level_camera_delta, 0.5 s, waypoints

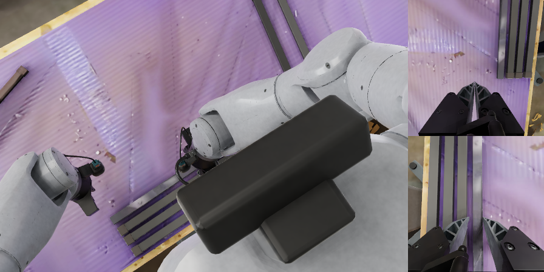R -21 1128 156, -21 96 -15, -56 1 83, 26. L -264 1063 98, 7 100 5, 56 0 -83, 0. Camera 1147, 0 98 20, 100 0 0

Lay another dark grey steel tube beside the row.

R512457517501511500514 L500500500500500500500
